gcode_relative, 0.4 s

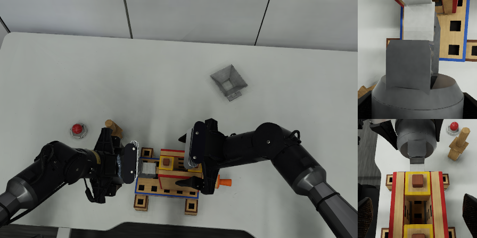R 249 -5 217, -1 71 -71, 100 1 0, 89. L 246 149 137, 25 -25 -93, -97 -1 -26, 80. Camera 28 -14 943, 40 4 -92, 9 -100 0

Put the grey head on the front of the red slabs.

T1 G91 G1 X-0.4 Y1.7 Z-22.3 A0.0 B0.0 C0.0 S89.9
T2 G91 G1 X0.0 Y0.0 Z0.0 A0.0 B0.0 C0.0 S39.2
